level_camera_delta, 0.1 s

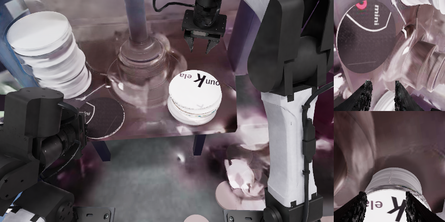R 86 406 501, -2 99 10, 98 4 -20, 40. L -199 434 284, 4 64 76, 3 -76 64, 24. Camera 552, -1 81 58, 100 1 0

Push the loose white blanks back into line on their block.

R501492501501498501500 L498501498499499500499
